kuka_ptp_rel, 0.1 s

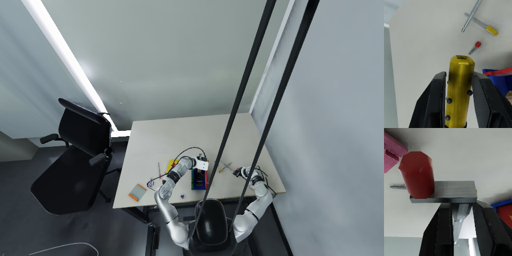R joints -86 -69 110 34 -96 -13 -47, 356 -243 67, 37 44 -82, -70 71 7, 15. L joints -122 47 -109 21 -56 -8 -37, 373 -30 235, 37 -70 -62, -71 21 -67, 20. Camera -77 75 1094, 65 -4 -76, -9 -100 -2

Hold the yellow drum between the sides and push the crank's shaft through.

R: PTP_REL {A1 -0.14, A2 2.38, A3 0.64, A4 1.94, A5 -2.57, A6 2.23, A7 -4.07}
R: GRIP(0.0)
L: PTP_REL {A1 -0.35, A2 1.27, A3 -0.45, A4 -8.45, A5 -2.12, A6 6.77, A7 10.81}
L: GRIP(3.3)
